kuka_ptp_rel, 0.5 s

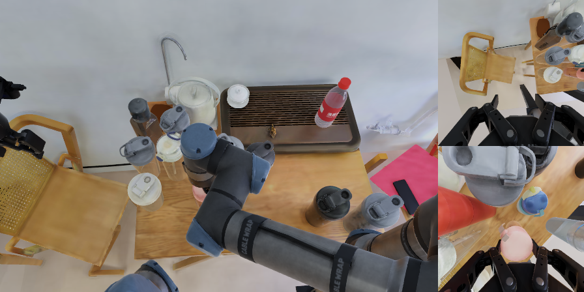R joints -31 -93 -115 -62 90 110, 355 35 141, 0 1 -100, -78 -62 0, 70. L joints -51 -78 -96 -96 90 47, 397 447 354, 0 1 -100, -14 -99 -1, 87. Camera 63 13 997, 45 -3 -89, -7 -100 0

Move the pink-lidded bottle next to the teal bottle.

R: PTP_REL {A1 -1.57, A2 -0.19, A3 0.21, A4 -0.01, A5 -0.01, A6 -5.85}
R: GRIP(29.8)
L: GRIP(87.5)
